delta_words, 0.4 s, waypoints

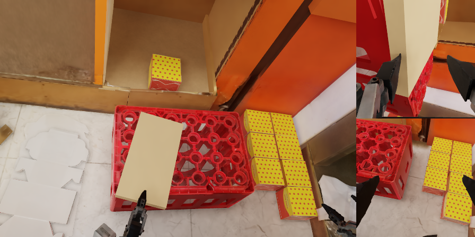R 552 603 186, -22 60 77, 96 0 27, 92. L 93 762 198, 23 33 92, 8 -94 32, 55. Camera 863, 21 84 50, 97 -24 0

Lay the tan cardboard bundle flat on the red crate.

L right 11 up 14 away 27 tipnear 1 open 1
